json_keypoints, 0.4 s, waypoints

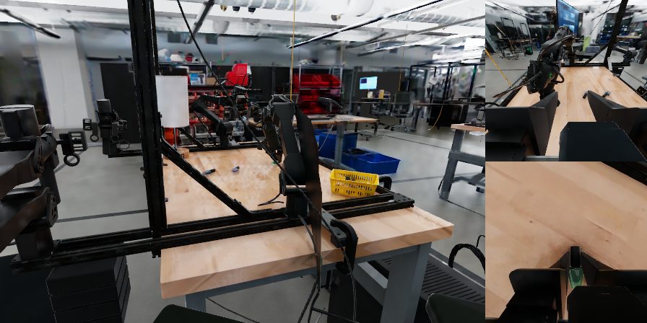R 179 65 17, 37 19 -91, 51 -86 3, 15. L 53 210 215, -1 -97 -25, -100 1 0, 45. Camera -321 -1032 351, 27 92 -27, 96 -28 0
{"right": {"points": [135.3, 42.5, 126.5, 170.3, 80.2, 16.7, 188.4, 49.8, 17.7]}, "left": {"points": [54.2, 326.5, 245.6, 20.2, 210.8, 215.4, 85.3, 210.0, 215.2]}}

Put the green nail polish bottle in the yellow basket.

{"right": {"points": [130.6, 34.9, 151.5, 169.6, 66.0, 41.9, 179.8, 48.8, 42.4]}, "left": {"points": [54.3, 326.6, 245.6, 19.8, 210.8, 215.6, 85.8, 210.0, 215.4]}}
